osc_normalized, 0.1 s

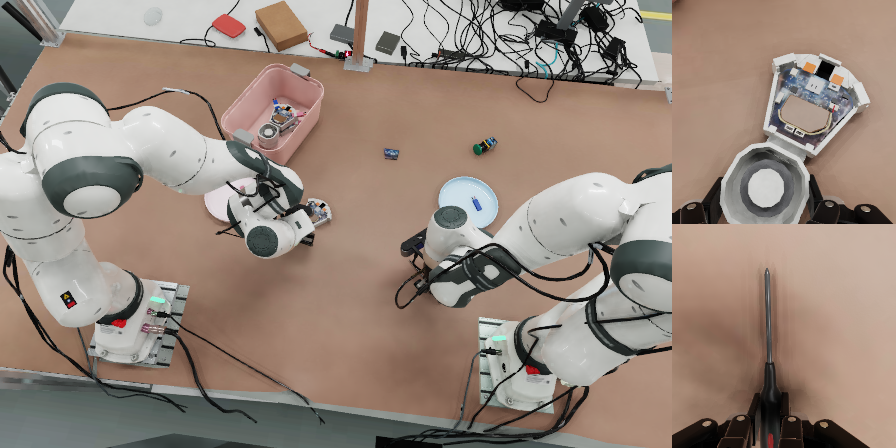R 141 -291 16, -17 -13 -98, 63 -78 -1, 19. L 268 125 17, 45 -7 -89, -16 -99 -1, 66. Camera -184 -28 1122, 41 3 -91, 10 -99 2

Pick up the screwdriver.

[0.000, 0.000, 0.000, 0.000, 0.000, 0.000, 1.00, 0.000, 0.000, 0.000, 0.000, 0.000, 0.000, 0.41]
